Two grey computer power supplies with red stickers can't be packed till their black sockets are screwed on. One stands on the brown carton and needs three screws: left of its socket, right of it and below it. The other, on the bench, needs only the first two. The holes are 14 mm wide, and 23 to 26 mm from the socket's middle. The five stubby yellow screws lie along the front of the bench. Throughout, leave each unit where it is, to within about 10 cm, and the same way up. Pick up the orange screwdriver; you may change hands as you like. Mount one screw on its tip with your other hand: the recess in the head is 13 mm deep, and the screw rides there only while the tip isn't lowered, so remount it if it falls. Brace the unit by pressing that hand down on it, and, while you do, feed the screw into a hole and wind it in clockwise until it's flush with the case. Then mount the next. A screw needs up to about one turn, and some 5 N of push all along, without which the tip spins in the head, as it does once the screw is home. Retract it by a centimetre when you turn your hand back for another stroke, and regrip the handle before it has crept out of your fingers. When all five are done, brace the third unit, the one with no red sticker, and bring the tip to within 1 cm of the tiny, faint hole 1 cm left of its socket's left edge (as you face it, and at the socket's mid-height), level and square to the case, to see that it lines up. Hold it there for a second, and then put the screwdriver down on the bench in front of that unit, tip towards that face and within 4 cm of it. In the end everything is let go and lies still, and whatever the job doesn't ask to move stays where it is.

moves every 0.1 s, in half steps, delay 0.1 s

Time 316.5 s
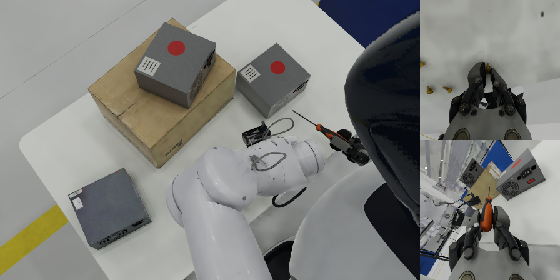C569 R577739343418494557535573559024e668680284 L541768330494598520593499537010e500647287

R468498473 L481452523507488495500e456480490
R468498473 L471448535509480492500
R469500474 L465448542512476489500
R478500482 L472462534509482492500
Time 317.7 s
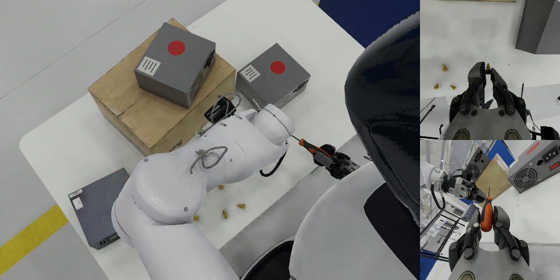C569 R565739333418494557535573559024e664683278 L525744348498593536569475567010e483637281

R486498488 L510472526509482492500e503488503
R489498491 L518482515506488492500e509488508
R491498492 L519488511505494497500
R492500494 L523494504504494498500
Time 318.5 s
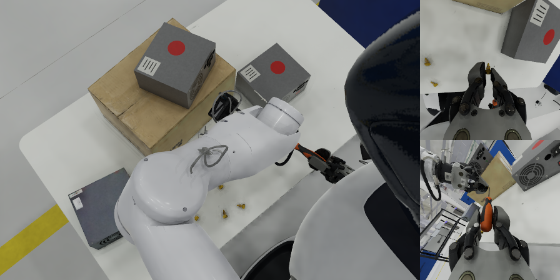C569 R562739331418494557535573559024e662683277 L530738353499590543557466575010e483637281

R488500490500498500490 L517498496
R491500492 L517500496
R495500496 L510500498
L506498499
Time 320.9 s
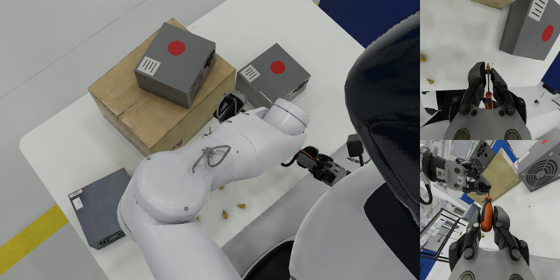C569 R555739332417494556535573559024e659687277 L533738352499590543556465575010e484638281

hold
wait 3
L499500502500498500521
L500498500500498500521
L500490497500500500515
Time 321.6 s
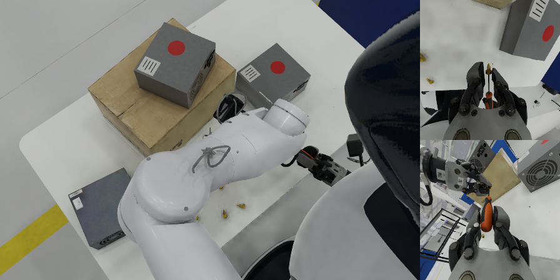C569 R555739332417494556534573559024e659687277 L533738352499590543556465575021e484638281

L501482493
L494458495
L490440497500498503500
R498494506503500497490 L482430516503498505500
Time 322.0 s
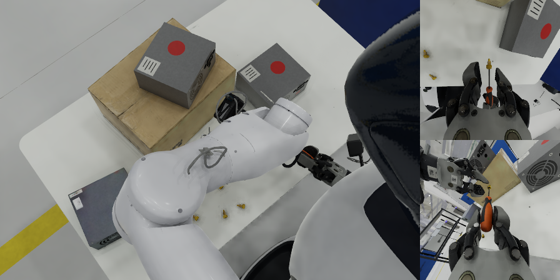C569 R555739332417494556534573559024e659687277 L533733351499591542556466576029e483634281

R495490512507500495490 L479432529502500507500e507440504
R495492512507498495490 L478440533502498507500e513440506
R492486522513496490490 L474440538504498508500
R486476535520496485490 L474440538501498508500
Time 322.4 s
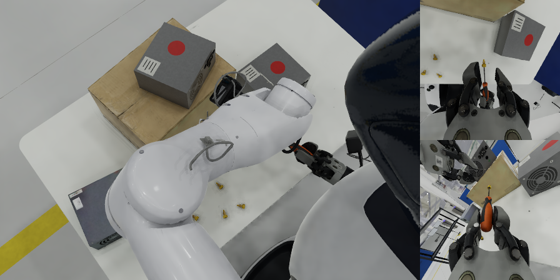C569 R554737335417494555536569562024e659687278 L529721355495590543556467576029e483624281

R488474537519498487490 L478444536502498507500
R485472540521498487490 L479446537502498507500e527448505
R483468546525496482490 L475446539502498507500e535444505
R486472538521498487490 L474452538504498508500
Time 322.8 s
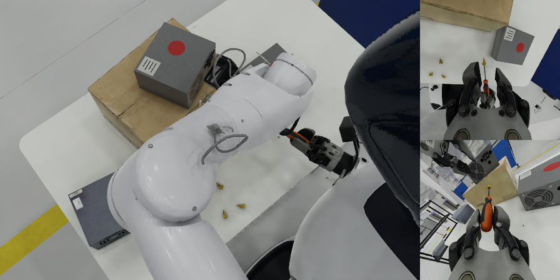C569 R551732342415495553542555572024e661687281 L525711362491590543557469577029e486617281

R485468540523498485490 L467464537501498508500
R480466549527496480490 L463470542501498508500
R486470538520496488490 L472476534503498505500e527474505
R486472538520498488490 L472484531501498506471e530476507
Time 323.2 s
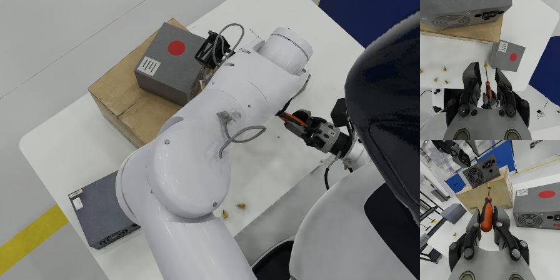C569 R548726351414496550545538581024e662687286 L519704369487589543557471577029e490612282

R482470547527498480490 L460484539501498508470
R486470538519498487490 L465486533502498507483
R488472537519498487490 L470494527501498506500
R484470547527496480490 L470500530501498506500e525502510
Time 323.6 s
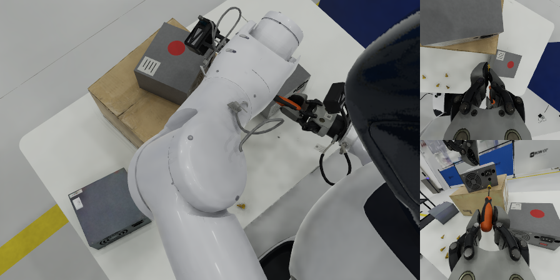C569 R545721359413498549547522586024e662688292 L513701376483588544558473577000e495610283

R488470539521498487490 L476498522e522498508
R485472537521498487490 L472494524
R477474543527496480490 L466496532501498506500
R472470547532496480490 L465498533502498507500
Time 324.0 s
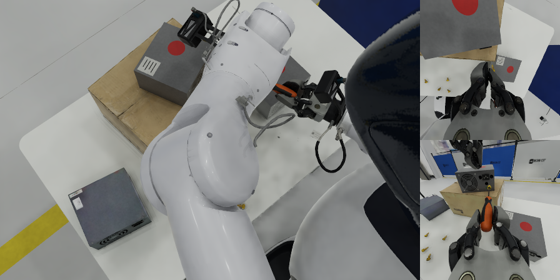C569 R542717367411501546546502589024e662689298 L508701381481588544558474577000e498611285

R469480537531498482490 L474502525
R475494521520498485490 L475500524500498503500
R483500512513498490490 L473498527
R492504506516500490490 L475500524499498504500
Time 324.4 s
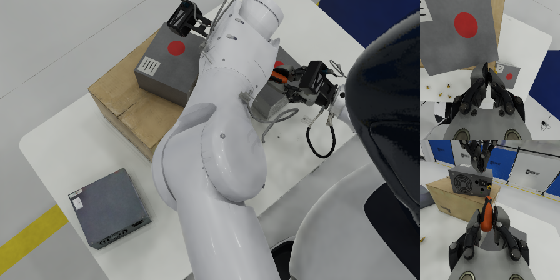C569 R536713373411502545543481588024e660690306 L502701386478587544558476578000e501615287

R497504503520500488490 L474502522
R499506502523500485490 L479504519502498504500
R500504503527500483490 L482506516
R499500502528498485490 L486508514
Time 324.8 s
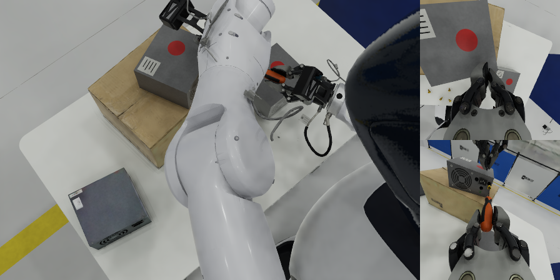C569 R536714374411504545541463584024e660690308 L498701390476587544558477578000e504619289

R499500502527498486490 L485506511
R499502502518500491490 L489504507
R499504502516500490490 L491504508
R500504503520500488490 L492506509500500503500
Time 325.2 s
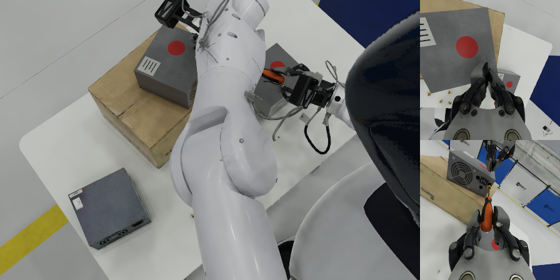C569 R535714374411503545536447577024e661689311 L495702392475586544558477578000e505623289

R500500503519500490490 L492506506
R499500502522500489490 L493508505
R499500502527500486490 L491510505
R500502500516500490490 L495506503
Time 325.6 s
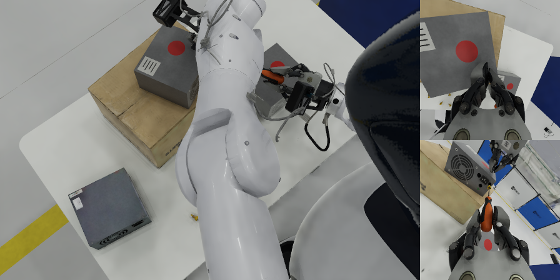C569 R535714375411504545531432567024e661688312 L494703394474586544558478578000e507625290

hold
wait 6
R497500503 L500504500
R493500505 L500508500
R492498506 L500510500
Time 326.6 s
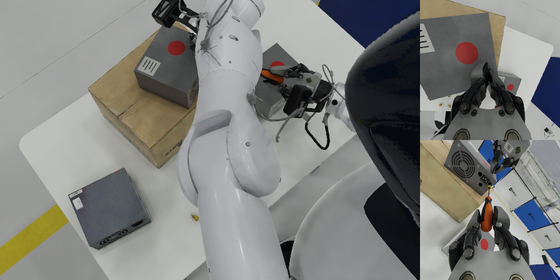C569 R535714375411504545529429564024e661687314 L493704394474586544558478578000e507627290

R493500505 L500510500
R489502507 L501514498
R485502508 L504518495
R484502510 L505520494
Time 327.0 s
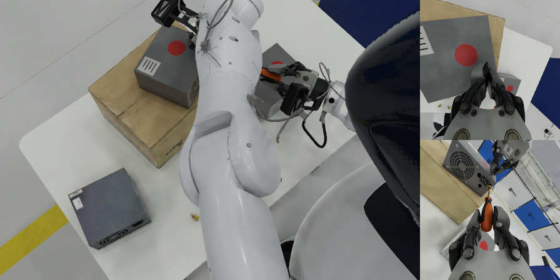C569 R533714376411504545529428564024e659689314 L493704395473585545558477578000e508628290

R484502510 L505524491
R485502508 L506524492
R486500507 L506522489
R488500505502500501490 L509522486495500496500
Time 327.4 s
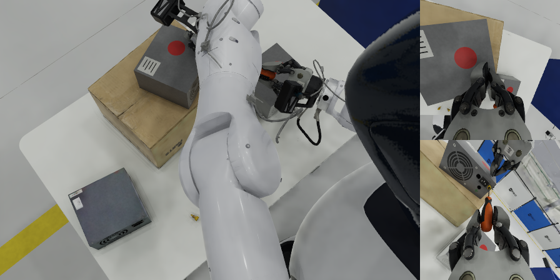C569 R530714378411504545529428564024e657690315 L492704396473584546558477578000e508628290

R489498504502498504490 L509522486495500496500
R493498502472498518490 L510522488494500495500
R496498502443500531490 L510522488494500495500
R497496500423500540490 L510522488
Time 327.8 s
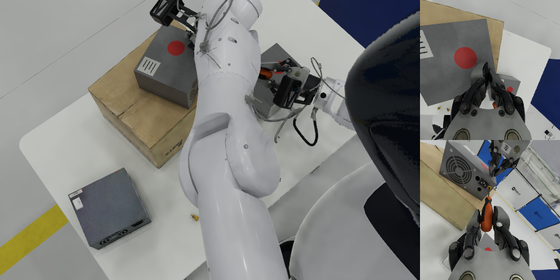C569 R529714378410503544534441573024e654692314 L492704396473585546558476578000e507629290

R499496502409502547490 L512522486
R499496502405502549490 L512522486
R500498503405502549490 L512522486
R500498503407502550490 L513522487494500498500
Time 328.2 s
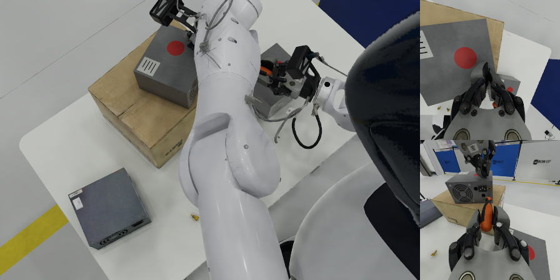C569 R527713377410502543543512590024e650697307 L492704396473585546558476578000e507629290

R499498504407504550490 L513522487494500498500
R499498504406504547490 L512522486495500496500
R500498503406502547490 L512522486495502496500
R502498504405502549490 L513524487494502495500
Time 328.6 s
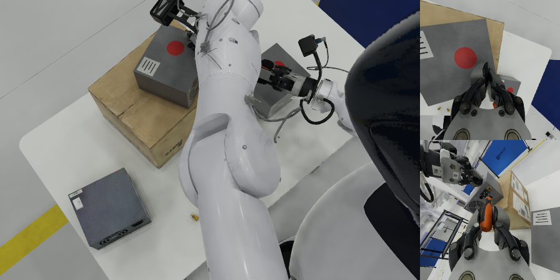C569 R527711377410501543526580554024e644701299 L491704396472584546558477578000e507629290

R500500503405502549490 L513524487494500495500
R500500503406504547490 L512522486495500496500
R502500504405504549490e450512451 L512522486
R500500503405504549490e443512447 L514522486494500495500
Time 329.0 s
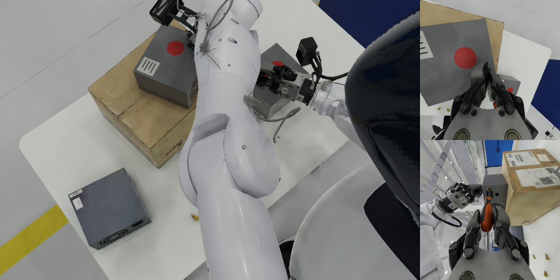C569 R527709378410500544493599486024e637703292 L491704396472584546558476578000e507629290

R501500506405504549490 L514522486494500495500
R501500506405502549490 L512522486494500498500
R501500506405502549490 L513522487494502498500
R502500504447504526490 L513522487494502498500
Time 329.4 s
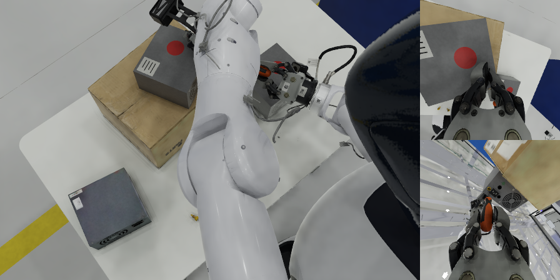C569 R528709379411500545463557427024e626704282 L491704396473584546558476578000e507629290

R500500503488504505490 L512522486495500496500e491510498
L513522487495500496500e491510498
L514524486495500493500
L512524486494500495500
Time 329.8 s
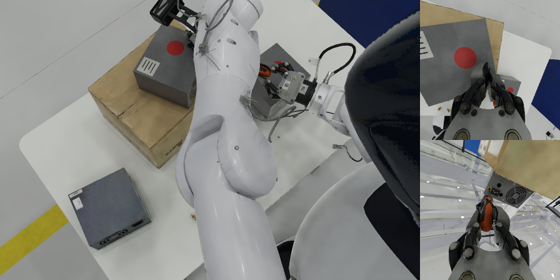C569 R528709380411500546459544420024e621704279 L491704396472584546558477578000e506630290

L512522486494500495500
L513522487495500496500
L513522487494500498500
L513522487494502498500
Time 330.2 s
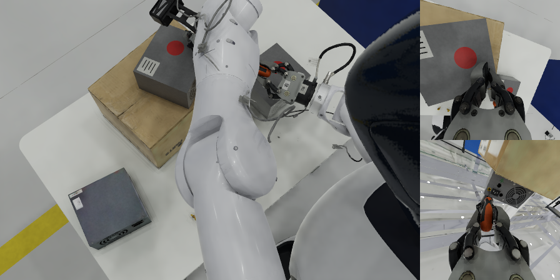C569 R528709380411500546459544420024e621704279 L491704396472584546558476578000e506630290

L513522487495502496500
L513522487495500496500
L514524486494500495500
L513522487494500495500
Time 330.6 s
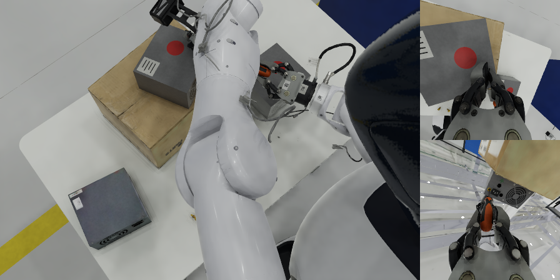C569 R528709380411500546459544420024e621704279 L491704396472584546558477578000e506630290

L513522487495502496500
L513522487494502498500
L514522486495500496500
L513522487495500496500
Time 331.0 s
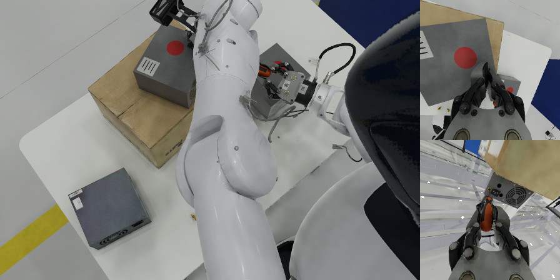C569 R528709380411501546459544420024e621704279 L491704396472584546558477578000e506630290

L514524486494502495500
L513522487494502495500
L513522487494500495500
L512522486495500496500
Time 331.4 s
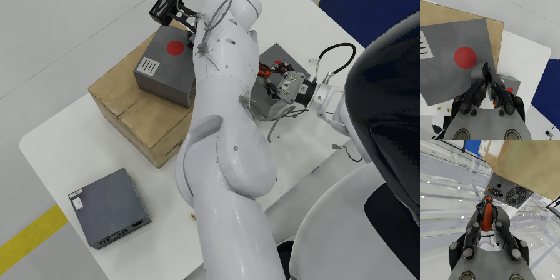C569 R528709380411501546459544420024e621704279 L491704396473585546558476578000e506630290

L513522487
R506498499500498503490 L514522486495502496500
R510498498 L513522487494502495500
R511500496500496500490 L513524487494500495500
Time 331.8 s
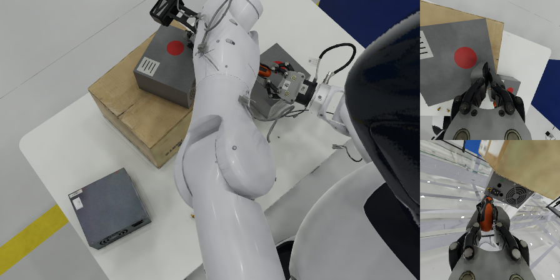C569 R528709380411500546459544420024e621704279 L491704396473584546558476578000e506630290

R514500496 L513522487494500498500
R510500498529498487490 L513522487
R504502498555498475490 L513522487495502496500
R503502497573498465490 L513522487495500496500
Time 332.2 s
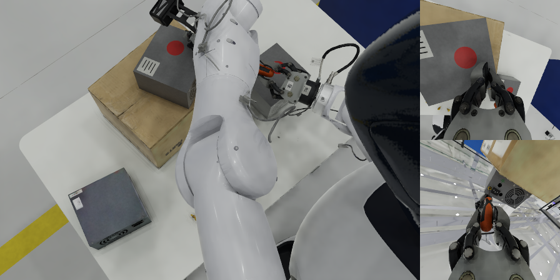C569 R530709379411499545463557427024e625704281 L491704396472584546558477578000e506630290

R503502497584498458490 L513522487495500496500
R501502496587496458490 L513522487495500496500
R500502497587496458490 L513522487495502496500
R500502497587498458490 L513522487494502495500
